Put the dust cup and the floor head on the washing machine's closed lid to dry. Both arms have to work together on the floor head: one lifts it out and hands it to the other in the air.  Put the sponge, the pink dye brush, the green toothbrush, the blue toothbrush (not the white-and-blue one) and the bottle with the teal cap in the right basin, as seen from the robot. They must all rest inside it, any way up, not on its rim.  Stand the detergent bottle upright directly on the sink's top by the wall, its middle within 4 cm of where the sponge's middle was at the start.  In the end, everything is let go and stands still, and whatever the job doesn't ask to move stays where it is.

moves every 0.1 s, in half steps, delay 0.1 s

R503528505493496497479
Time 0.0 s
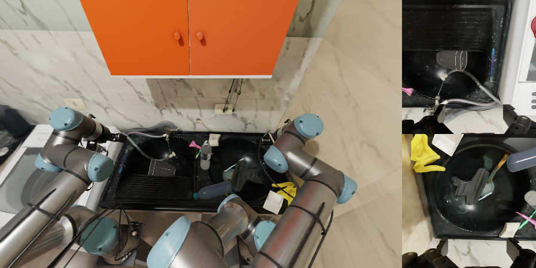C548 R583655372501589546400501501087 L400657378501589545400499503087

R509554509488490494479
R515600519478482489479
R520636525470476485490
R525668529462470480491
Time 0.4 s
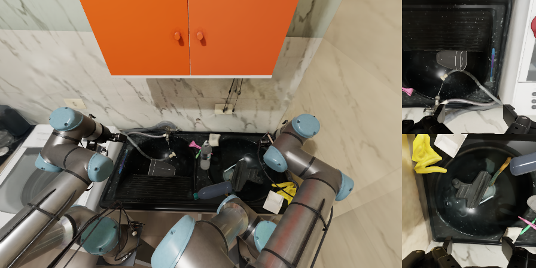C548 R585661373502591542400503498071 L400657378501589545400499503087

R527688532458466478500
R528702534456464475500
R528708534453462474500
R530710535453462474500
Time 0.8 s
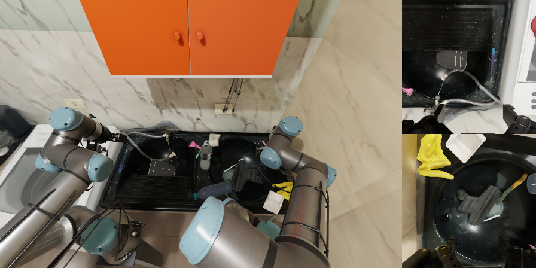C548 R588682377505596527402510483067 L400657378501589545400499503087

R530712535453462474500
R530712535453462474500
R530712535453462474500
R530712535453462474500
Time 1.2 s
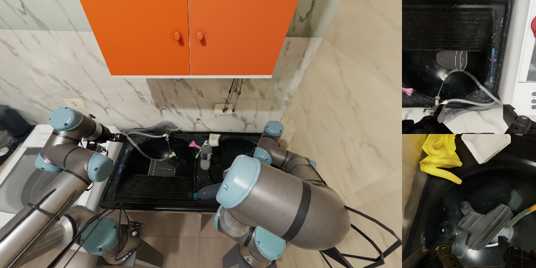C548 R592708381513599509407515466067 L400657378501589545400499503087

R531712537453462474500
R528702534456464475500
R527694532457466477500
R524664527465470481500
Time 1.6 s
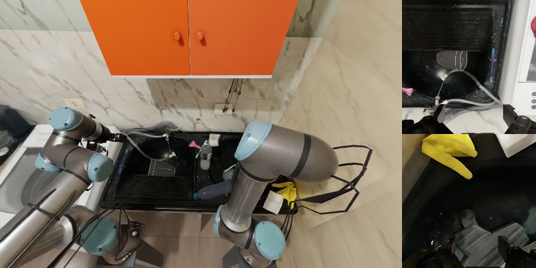C548 R596733386523597492416516449067 L400657378501589545400499503087

R519638523470476485500
R514594517479482488500
R508560511487490492500
R505532507492494496500
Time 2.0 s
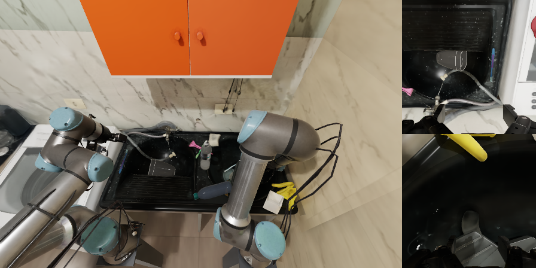C548 R598750389531593483423514438067 L400657378501589545400499503087

R502516503
R501508502
R500504500
hold
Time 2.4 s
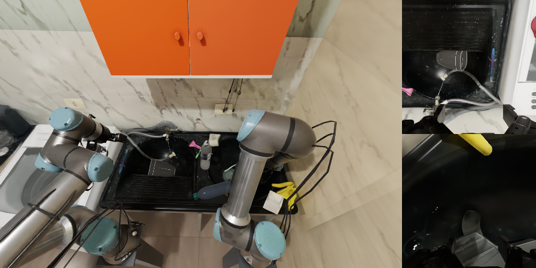C548 R599752389533593481424514436067 L400657378501589545400499503087

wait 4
R514524495
R526550492
R535568488
R540580484
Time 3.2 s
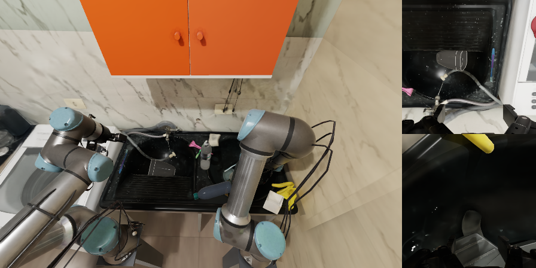C548 R600755389533592481424514436067 L400657378501589545400499503087

R537580484
R535578483
R530576484
R529574482
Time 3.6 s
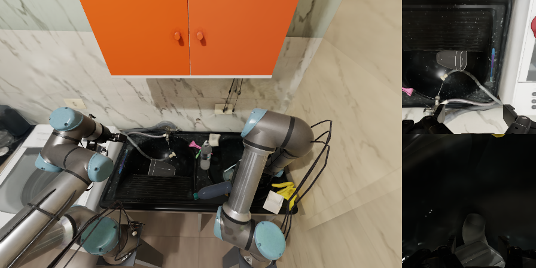C548 R604765387533593481424514436067 L400657378501589545400499503087

R527574483
R527572483
R521554488500498500460
R514536492500498500460
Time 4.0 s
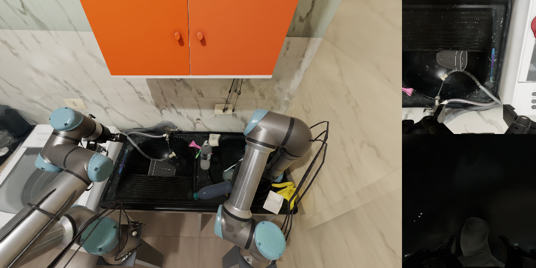C548 R608773385533593481424513436067 L400657378501589545400499503087

R508518497500500500460
R502506499
R500500500500500500460
R500500500500500500460
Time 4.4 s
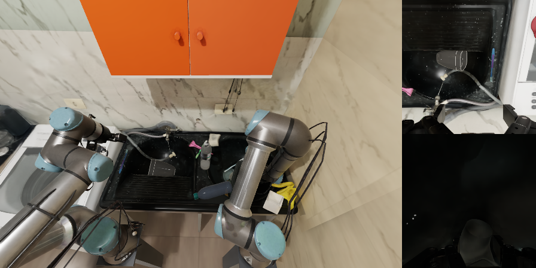C548 R609776384533593481425513436053 L400657378501589545400499503087

R500500500500500500460
R500500500500500500460
R513476501 L526496492505512507481
R526454502 L553494482509522513481
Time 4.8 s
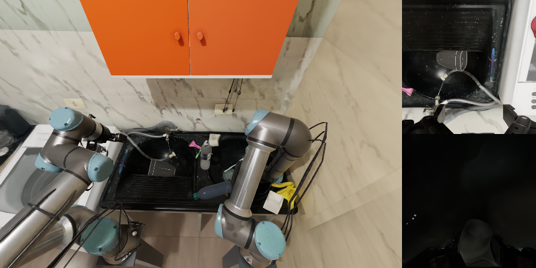C548 R609776384533593481425513436053 L400657378501589545400499503087

R532426504 L598490468516540523481
R536406506 L632486459523554530490
R521374512 L661482448528568537494
R505348518 L680480443532576539500
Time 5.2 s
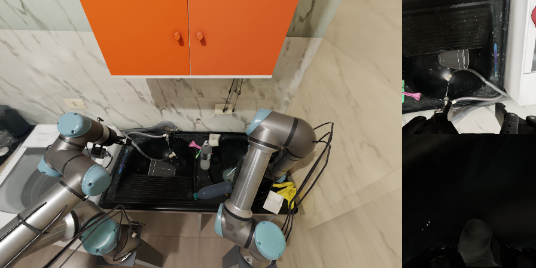C548 R612769385533593481425513436053 L411656374500587550402491517068

R477324523 L690478440534580542500
R456308528 L696476438534582542500
R433300513498510501490 L699476436535584544500
R419298496494520502490 L702474437537586542500
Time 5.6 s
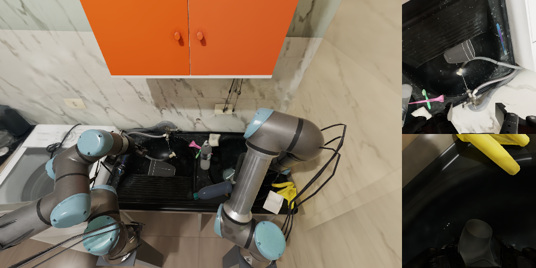C548 R610750387533592480425513436053 L433654367503580559416470545068

R409304464490534502490 L705472434537586542500
R403312438483546504490 L707472433537586542500
R406328417481556504490 L706472432535586544500
R406340404477562506490 L708474430537586545500
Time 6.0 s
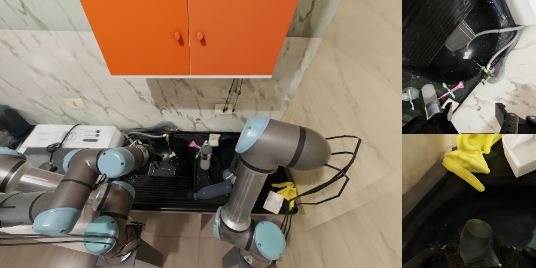C548 R600726385529592473417509445053 L457651360513572568443449565068

R411352397477566506490 L706474429537586545500
R413358393475568506490 L706474429537584545500
R413362390475568506490 L706476429537584545500
R413364390475568506490 L706476429534584545500
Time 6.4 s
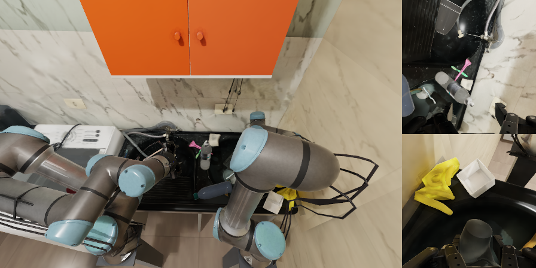C548 R589708373517589458405503468053 L482648352525565572480431570068

R413366390475568506490 L707488443533582543500
R414368391475568506490 L707498458531578541500
R414368391475568506490 L687526496527564535500
R414368391476568507490 L665550531521550527500
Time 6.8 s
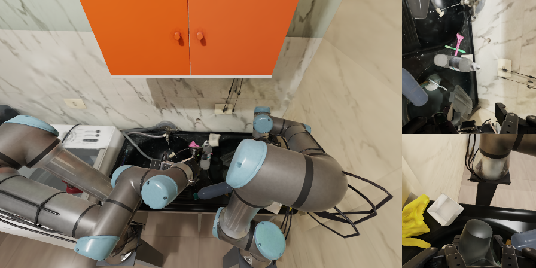C548 R579693359501584446400498496053 L507646345538561569516422560068

R414368391476568507490 L627562553514532517500
R414368391476568507490 L596566564509520509500
R414370394476568507490 L559552554505510504500
R415372396475568506490 L535536536
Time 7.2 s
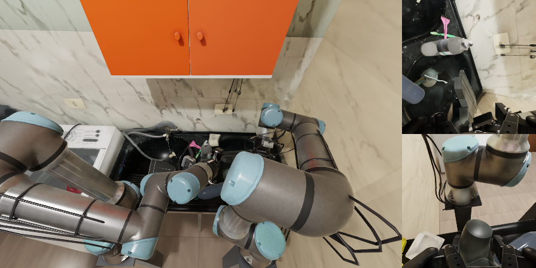C548 R567675344479577439404496528053 L525654350544560567533420551068

R424388409479560505490 L518520522
R435402421481552504490 L508510511
R455432446487536502490 L503506505
R472456466491522501490 L501504502
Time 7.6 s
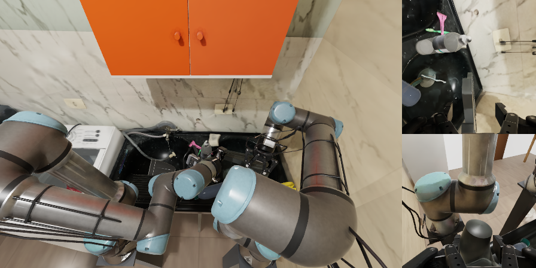C548 R559663335465571440412498548053 L527656353544560567533420550068

R485476481496512501490
R491488491498506501490
R498494497
hold
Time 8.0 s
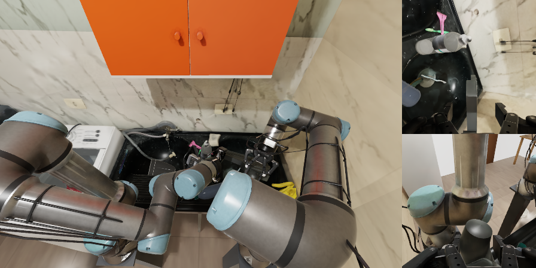C548 R556659331460569440416499554053 L528656353544560567533420550068

hold
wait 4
L511514516
L522530531502498496500
L533548548
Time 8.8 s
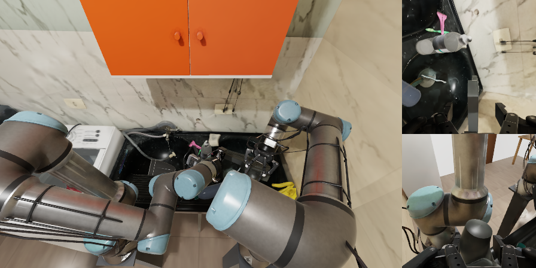C548 R556659331459569441416498555053 L528657353544560567533420550068

L541560559501498494500
L542560563
L541558562
L530542547500500497460
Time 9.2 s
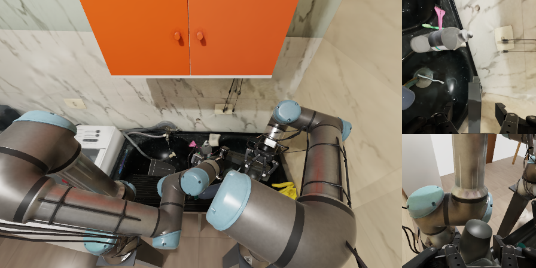C548 R556659331459569441416498555053 L532663359545559567531419550068

L520528532502500499460
L511516519502500499460
L507508510
L505504507500500500460
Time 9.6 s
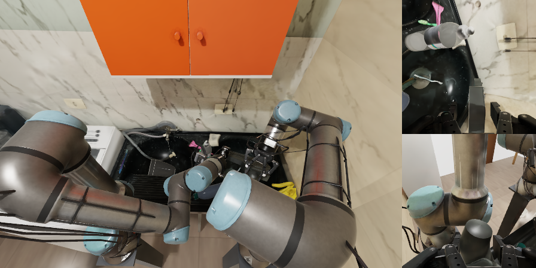C548 R556659331460569440416498555053 L535667364545558568531419549047

L502502503500500500461
L501502502500500500472
L501500502500500500472
L500500500500500500477
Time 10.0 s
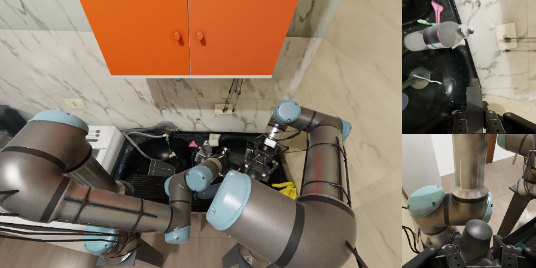C548 R556659331460569440416498555053 L535667364545558568530418549023

L500500500500500500477
L500500500500500500477
R497500500500500500535
R497498500500500500535
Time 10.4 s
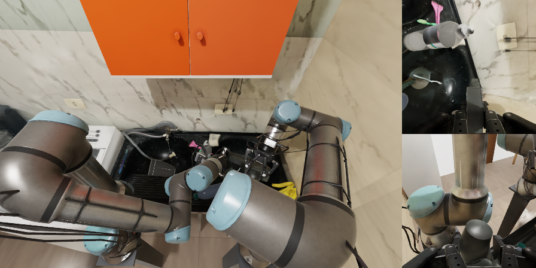C548 R556659331460569440416498555053 L535667364545558568531418549023

R497498500500500500535
R499498498500500500535
R511484516502500499532
R526468533503500498516
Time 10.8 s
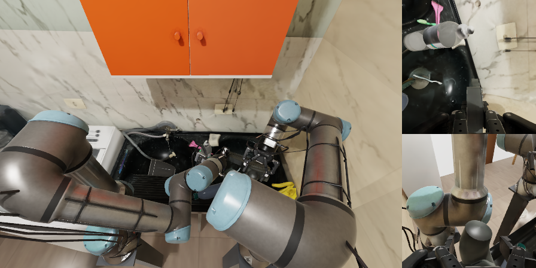C548 R556659331459569440416498555079 L535667364545558568531419549023

R534468545507498495500 L470494502
R539472549509496496500 L439488504
R540486543514494492500 L392468510501494502490
R538500540517492493500 L358450516501488502490
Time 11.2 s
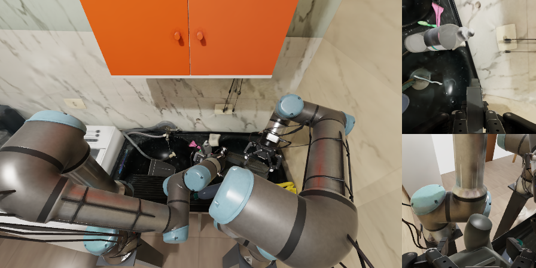C548 R559655336461571442416498554087 L533667364545558568531419549023

R537512535520492491500 L329428524503480500490
R535520532521490492500 L313412529503474500490
R530526533520490491500 L296414533503468500490
R526530530520492491500 L287420537503462500490
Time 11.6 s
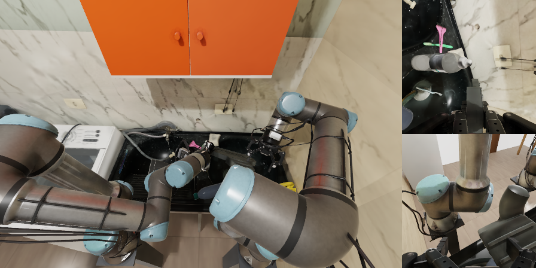C548 R563656340465577446414497551087 L514659367540558571528418551023

R523532533519492492500 L276438539501456502490
R518532533519492492500 L270454541501454502490
R516538540519492492500 L267472543501450502490
R513542547520492491500 L264486543501450502490
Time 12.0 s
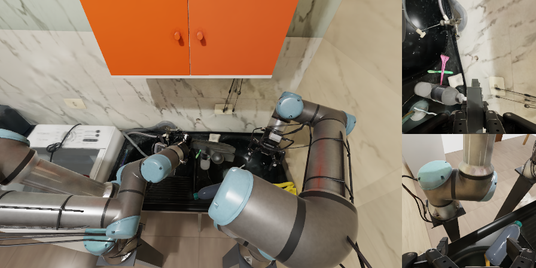C548 R566659344469582452412496548087 L488650371527558577519418554023

R509558569525490490500 L264496543503448500490
R505574591531488488500 L264502543502448499490
R500594622534484486500 L264504543502448499490
R496610644540482484500 L263506541500448500490
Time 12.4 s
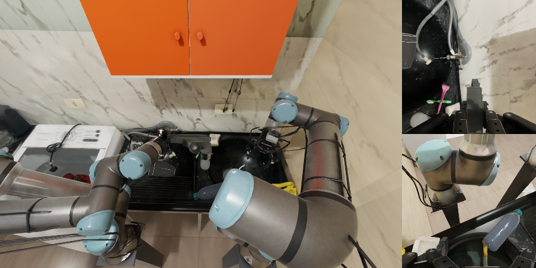C548 R567666352475588459410495544087 L460649377510557581507418557023

R487620663542482483500 L263506539500446500490
R478626671542482483500 L263506534500444500490
R466626675540484484500 L263508527503442500490
R456624677537484484500 L261510521504440499490
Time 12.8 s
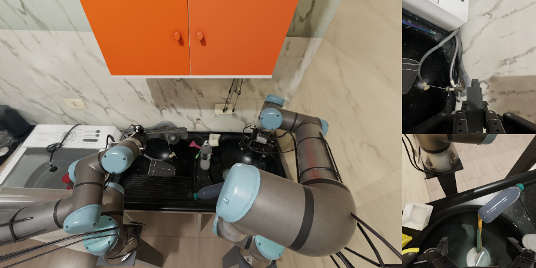C548 R566680370484595473407494536087 L431650382492557582494418557023

R443620677536486485500 L260512509504438499490
R432618675532486487500 L260514502506436498490
R419614674531488488500 L261516489509434499490
R412612671528488488500 L262518481509432499490
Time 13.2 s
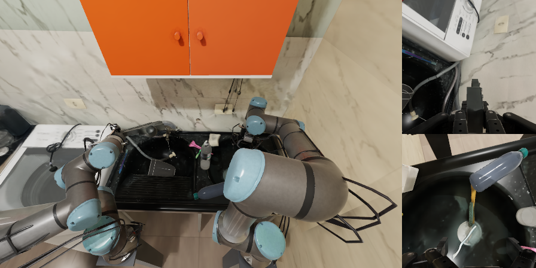C548 R560694391491599487405495529087 L403651384471556578480417552023

R405608671526488489500 L263522468512428499490
R404606670526490489500 L264524460512426499490
R401606669525490490500 L265526447514422500490
R401606669525490490500 L268528437514420500490
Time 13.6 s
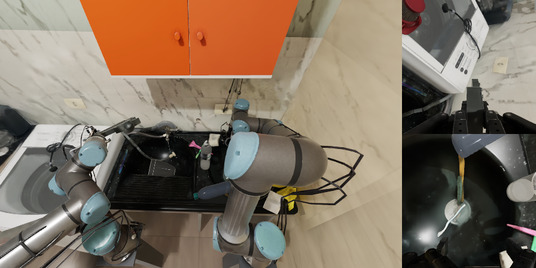C548 R549707412496600498403497524087 L374654381450553568465415541023

R404602662525490490500 L272530425517418500490
R409598656523490491500 L275532416517416500490
R422586633520492491500 L278534409519416499490
R434572612517494493500 L280538402519416499490
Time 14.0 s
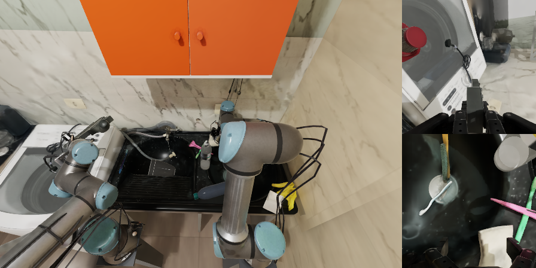C548 R538719432500600508402498520087 L347657373430549551455413521023

R455552578511496495500 L284544400517420500490
R471534549508498497500 L286550396517422500490
R485520528 L292560394516430501490
R495510513 L297568391516436501490
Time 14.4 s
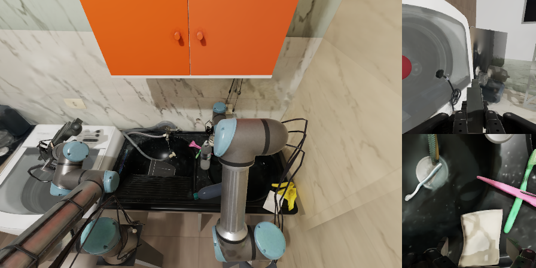C548 R531726442502599513402500518087 L321662362416547528451413499023

R499506508 L306582389513444501490
R501504504 L314592388513452501490
L324602389510462500490
L332612388507470500490
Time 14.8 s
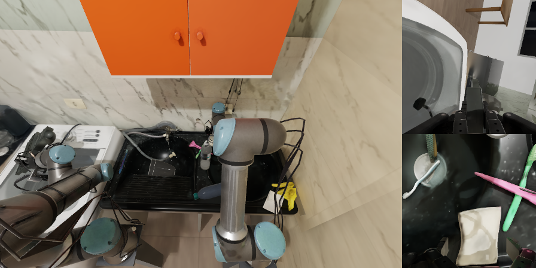C548 R531727444502599514402500518087 L297671350411546509454413482023

L340622387506478501490
L346630388503486500490
L358632392503492500490
L368630395
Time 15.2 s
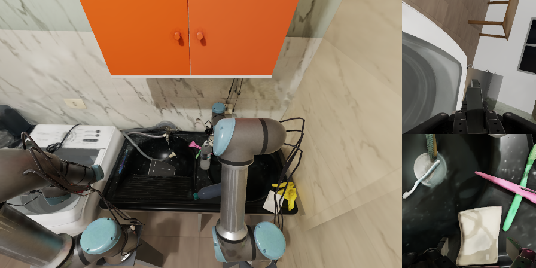C548 R531727444502599514402500518087 L278686337411546501456414475023

L388614410
L407598423
L436568447
L462542466
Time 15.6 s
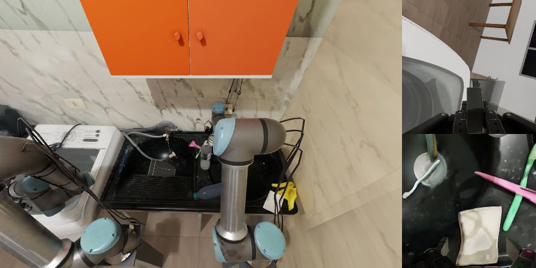C548 R531727444502599514402500518087 L263700326411546500456414474023

L479522480
L489510491
L495504496
hold
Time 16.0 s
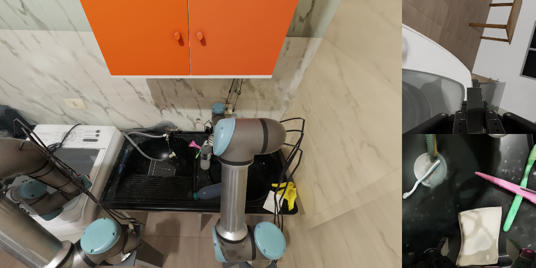C548 R531727444502599514402500518087 L260704323411546500456414474023

hold
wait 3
R497508524500502500500 L500514500
R493516546499506498500 L500530500
R494544548 L500542500
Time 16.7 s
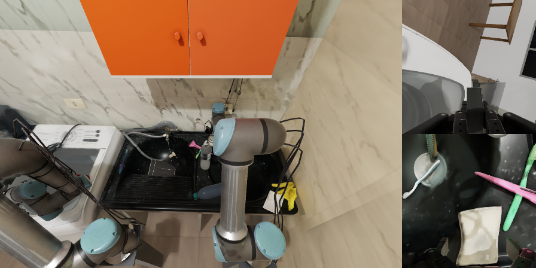C548 R531727444502599514402500518087 L260704322411545500456414474023

R495572538 L500550500
R496582525 L500546500
R498584514 L500540500
R499576508 L500534500
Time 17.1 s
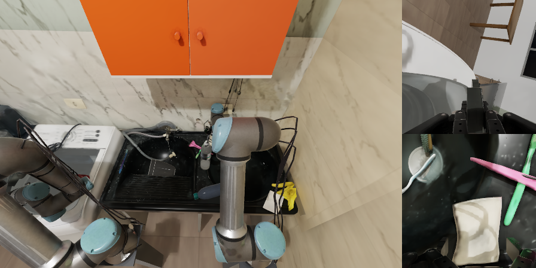C548 R530733449503599514402500520087 L260710323411545500456414474023

R498566504 L500528500
R500548503 L500520500
R500532500 L500514500
R499520498500500500460 L500508500
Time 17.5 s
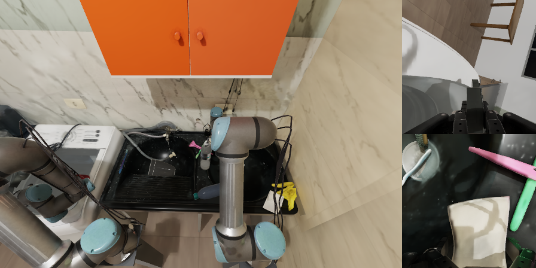C548 R530741450503599514402500520087 L260713323411545500456414474023

R499512498500500500460 L500504500
R499508498498500501460
R499506498
R499506498498500501460
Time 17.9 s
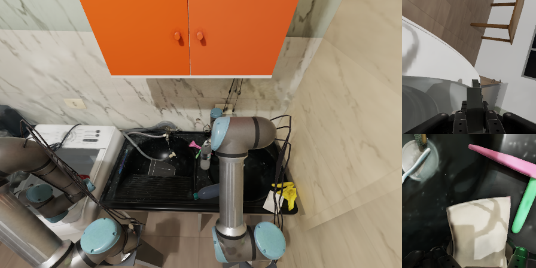C548 R530742450503599514402500520077 L259714323411545501456414474023

R499504498498500501460
R500504500500500500460
R500502500
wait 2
R503470493 L497502495499500488540
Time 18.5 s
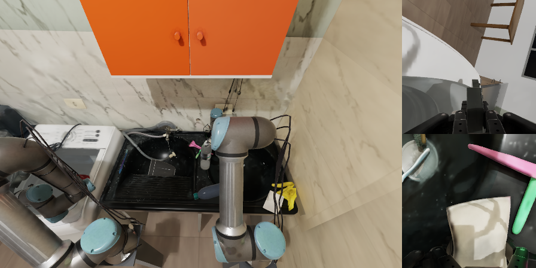C548 R530743450503599514402500520077 L260714323411545500456414474023

R505440487 L491504491500500478540
R540436462496494498490 L489504491500500468540
R575438443494488495490 L488504489501500463540
R616468419490480492490 L493506490501498453540
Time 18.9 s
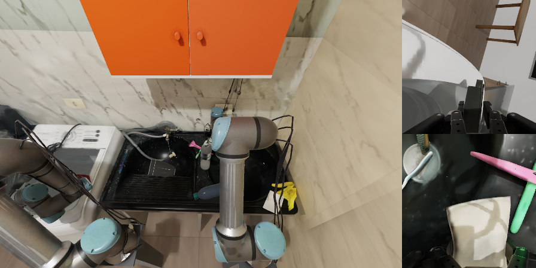C548 R532738447503599513402500519077 L259715322416554500448419474047

R647496400488476489490 L500510490501498446540
R668516388485472489490 L514514492501498436526
R679530382484470487490 L527514493501500428524
R682542380484470487490 L546504500502500426517
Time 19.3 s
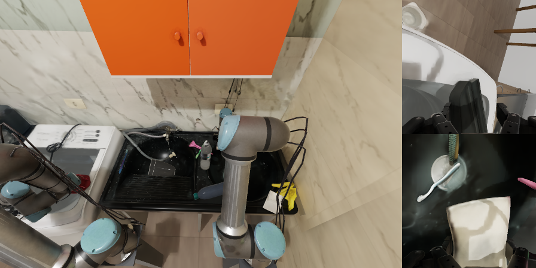C548 R547737437506600508401505510077 L258717321428570500433431474078

R681552378484470487490 L563490502501500424500
R674566376484470487490 L579466515499504432500
R669580375484470487490 L589446526499506442500
R654598375485470489490 L606418543497510451500
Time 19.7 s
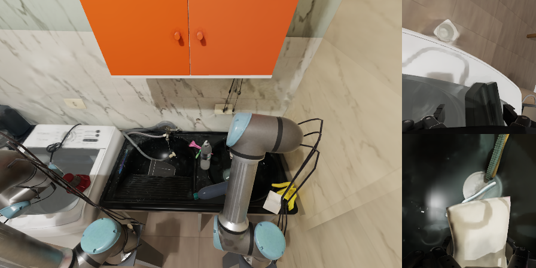C548 R569744422510599502401510497077 L265717321453588500415455475087

R644616375486472488490 L619398556496512456500
R628628376485472489490 L631382569497516461500
R617634381488474489490 L640372575497518461500
R594628400489480491490 L645366579498518462500
